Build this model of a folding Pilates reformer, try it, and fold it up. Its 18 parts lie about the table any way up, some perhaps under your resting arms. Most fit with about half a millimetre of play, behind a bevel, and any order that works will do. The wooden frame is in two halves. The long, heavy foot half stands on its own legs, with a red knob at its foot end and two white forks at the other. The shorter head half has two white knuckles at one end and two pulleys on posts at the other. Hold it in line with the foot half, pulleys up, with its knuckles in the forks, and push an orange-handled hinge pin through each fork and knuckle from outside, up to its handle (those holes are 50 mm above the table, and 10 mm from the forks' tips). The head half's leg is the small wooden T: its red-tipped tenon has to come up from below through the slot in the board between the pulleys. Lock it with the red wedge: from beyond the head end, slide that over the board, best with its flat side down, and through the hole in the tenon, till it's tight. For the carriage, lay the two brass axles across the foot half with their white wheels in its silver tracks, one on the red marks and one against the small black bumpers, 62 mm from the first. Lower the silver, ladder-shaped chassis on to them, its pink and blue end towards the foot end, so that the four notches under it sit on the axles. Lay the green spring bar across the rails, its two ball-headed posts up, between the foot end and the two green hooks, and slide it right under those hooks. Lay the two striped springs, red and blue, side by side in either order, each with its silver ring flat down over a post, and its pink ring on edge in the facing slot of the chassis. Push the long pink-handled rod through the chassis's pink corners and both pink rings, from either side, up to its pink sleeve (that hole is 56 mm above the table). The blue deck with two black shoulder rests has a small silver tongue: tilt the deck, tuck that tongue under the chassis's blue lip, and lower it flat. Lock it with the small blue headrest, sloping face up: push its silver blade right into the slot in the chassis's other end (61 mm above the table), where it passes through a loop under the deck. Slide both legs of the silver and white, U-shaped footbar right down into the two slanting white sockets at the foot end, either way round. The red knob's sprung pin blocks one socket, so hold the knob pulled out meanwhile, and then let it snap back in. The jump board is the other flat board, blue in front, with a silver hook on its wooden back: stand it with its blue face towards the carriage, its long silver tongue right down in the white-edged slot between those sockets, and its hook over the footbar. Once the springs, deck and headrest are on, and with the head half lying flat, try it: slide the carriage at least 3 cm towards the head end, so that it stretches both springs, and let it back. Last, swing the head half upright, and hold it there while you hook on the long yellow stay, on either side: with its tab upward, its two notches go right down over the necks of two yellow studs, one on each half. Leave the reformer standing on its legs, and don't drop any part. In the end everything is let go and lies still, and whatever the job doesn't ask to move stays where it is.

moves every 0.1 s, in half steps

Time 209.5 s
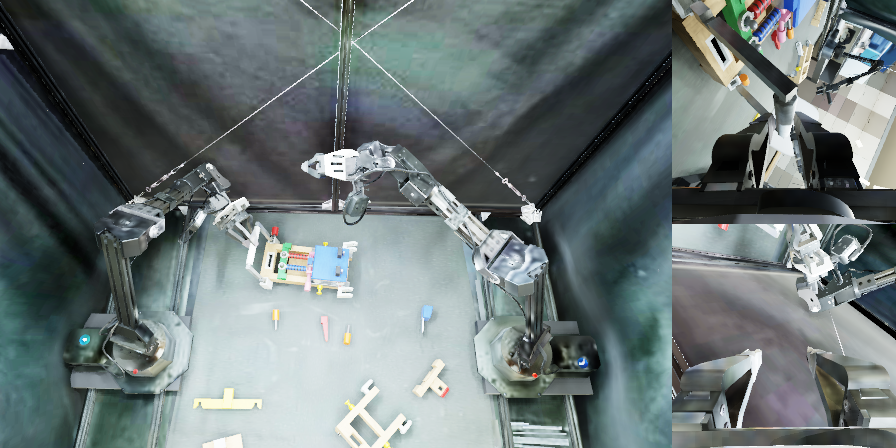C564 R490724395425562524566564539040 L455772365554535424550414496016

R473546484487500501500
R473548482486500500500
R470554482484500501500
R466572483482502501500
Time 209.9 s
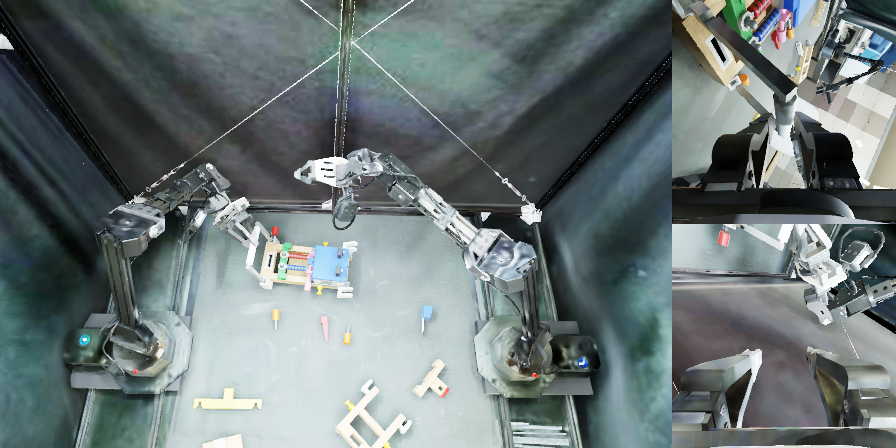C564 R485736395425564520566568532040 L455772365554535424550414496016

R473548482484500501500
R475546477486500500500
R475556480484502501500
R469566477482504501500
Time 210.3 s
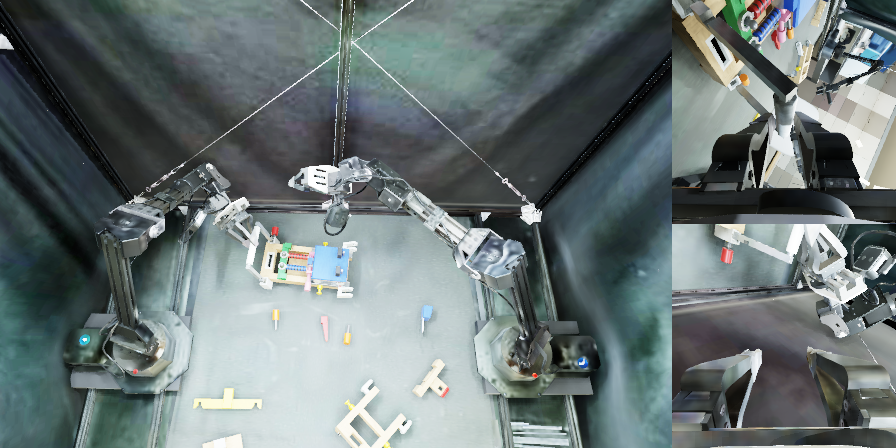C564 R481746395426565517567570526040 L455772365554535424550414496016

R477546477487502501500
R479548476487502501500
R477558477484504501500
R475570477480504500500
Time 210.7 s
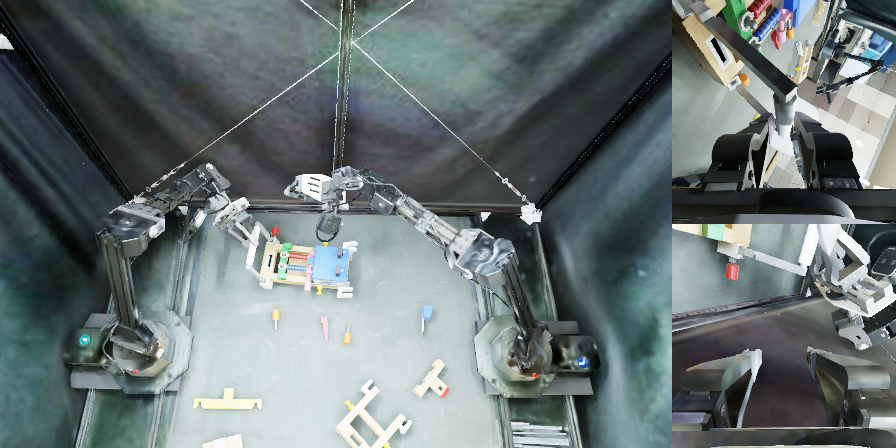C564 R478757395426566515567572518040 L455772365554535424550414496016

R482546476486502500500
R483544475486502500500
R482552476486506500500
R480572475482506499500
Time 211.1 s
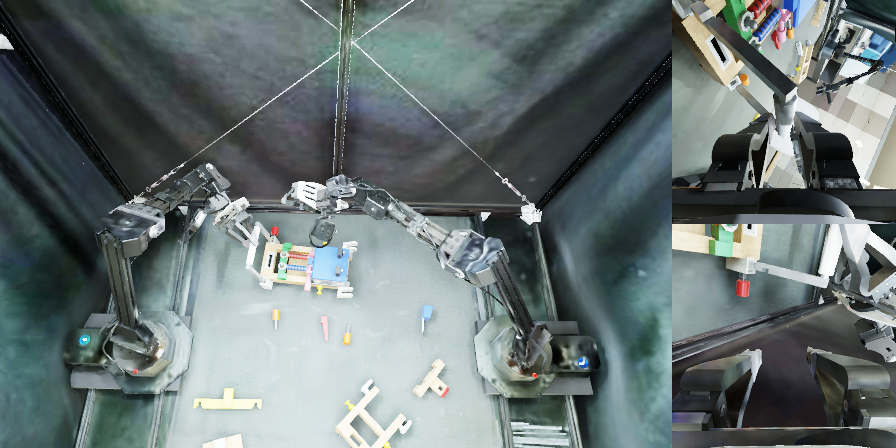C564 R476769394427567512569572510040 L455772365554535424550414496016

R486546475487504499500
R486546472486504500500
R486552475486506500500
R486566472483506500500
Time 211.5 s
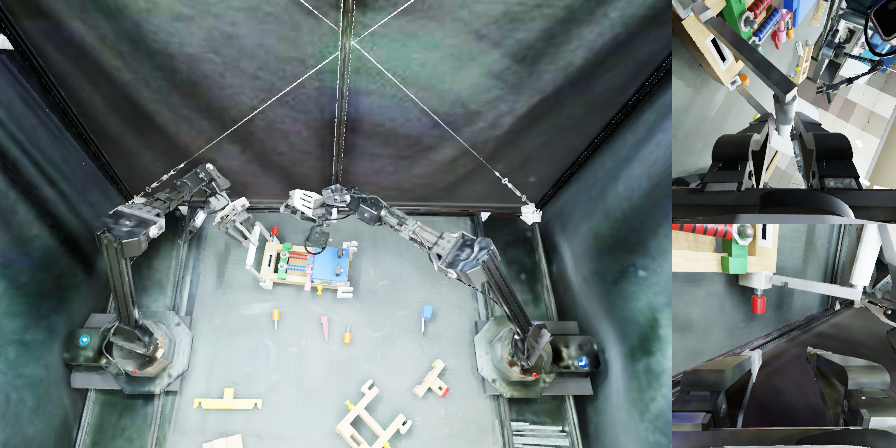C564 R474780393428569510569572502040 L455772365554535424550414496016

R489546475487504499500
R487534473489502500500
R486530475492502500500
R486530477492502500500
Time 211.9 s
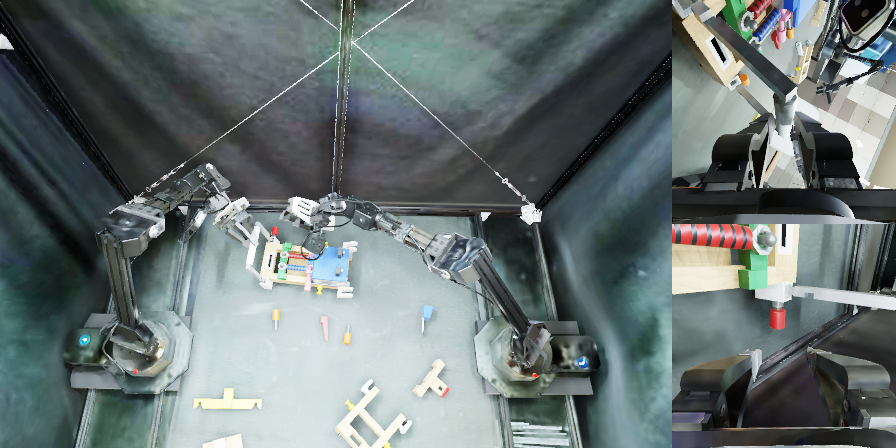C564 R473791392430571508571571495040 L455772365554535424550414496016

R486522477493502501500
R486512477493502501500
R484502479
R482496482
